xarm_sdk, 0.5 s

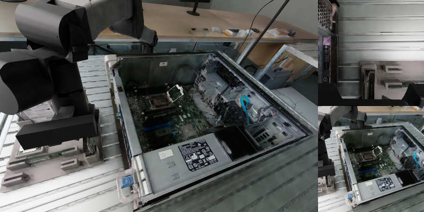R 528 -137 67, 36 12 -93, 35 -94 1, 36. Camera 705 8 410, -66 11 -74, -1 99 16
arm.set_servo_cartesian([528.3, -136.5, 66.9, 179.6, -22.2, 20.3])
arm.set_gripper_position(416)

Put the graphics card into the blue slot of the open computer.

arm.set_servo_cartesian([528.4, -133.6, 50.0, 179.6, -20.0, 20.6])
arm.set_gripper_position(423)
